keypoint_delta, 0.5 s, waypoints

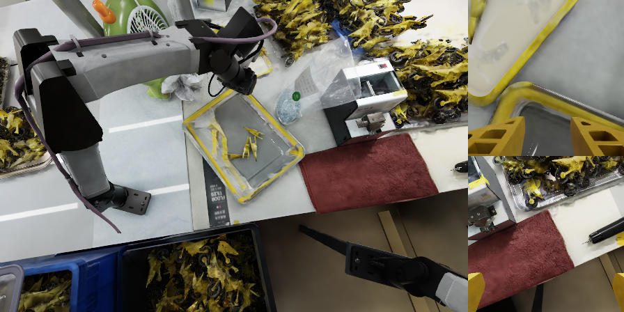R 479 237 93, 12 88 45, 97 -1 -23, 94. L -5 462 363, 25 89 38, 87 -3 -49, 32. Camera 540, -7 96 26, 100 7 0

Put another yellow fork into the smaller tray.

R500500500495500501504499499 L517504304483510496463514469
